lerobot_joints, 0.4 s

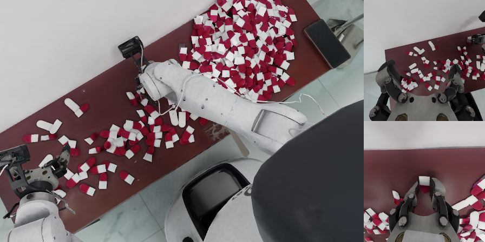R joints -44 -104 61 -44 -77 30 53, 562 6 17, 48 4 -88, 1 -100 -4, 26. L joints 89 -75 -113 -118 57 -24 -65, 451 354 215, 78 -19 -59, -23 -97 1, 120. Camera 210 90 1037, 15 -9 -98, -53 -85 0
{"right_j1.pos": -43.7, "right_j2.pos": -103.5, "right_j3.pos": 61.3, "right_j4.pos": -44.0, "right_j5.pos": -77.1, "right_j6.pos": 29.7, "right_j7.pos": 52.8, "right_grip.pos": 22, "left_j1.pos": 88.9, "left_j2.pos": -75.3, "left_j3.pos": -112.7, "left_j4.pos": -118.1, "left_j5.pos": 57.3, "left_j6.pos": -24.0, "left_j7.pos": -64.6, "left_grip.pos": 100}

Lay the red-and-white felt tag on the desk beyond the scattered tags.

{"right_j1.pos": -43.6, "right_j2.pos": -103.3, "right_j3.pos": 61.2, "right_j4.pos": -43.7, "right_j5.pos": -77.1, "right_j6.pos": 29.9, "right_j7.pos": 53.0, "right_grip.pos": 15, "left_j1.pos": 88.9, "left_j2.pos": -75.3, "left_j3.pos": -112.7, "left_j4.pos": -118.1, "left_j5.pos": 57.3, "left_j6.pos": -24.0, "left_j7.pos": -64.6, "left_grip.pos": 100}
